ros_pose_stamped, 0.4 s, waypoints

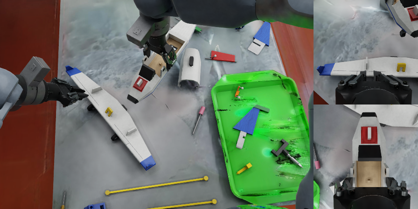R 561 -150 119, -2 -4 -100, 84 55 -4, 72. L 574 99 80, 16 -54 -82, -95 -31 1, 18. Camera 113 41 900, 38 -16 -91, -38 -92 0
right_pose: {position: {x: 0.5612, y: -0.1505, z: 0.1192}, orientation: {x: 0.475, y: 0.880, z: -0.023, w: 0.003}}
right_gripper: {position: 0.0720}
left_pose: {position: {x: 0.5737, y: 0.0989, z: 0.0799}, orientation: {x: 0.773, y: -0.561, z: 0.237, w: 0.180}}
left_gripper: {position: 0.0178}

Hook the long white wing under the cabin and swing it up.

right_pose: {position: {x: 0.5612, y: -0.1504, z: 0.1193}, orientation: {x: 0.475, y: 0.880, z: -0.023, w: 0.002}}
right_gripper: {position: 0.0311}
left_pose: {position: {x: 0.5812, y: 0.1067, z: 0.0788}, orientation: {x: 0.773, y: -0.565, z: 0.230, w: 0.175}}
left_gripper: {position: 0.0185}
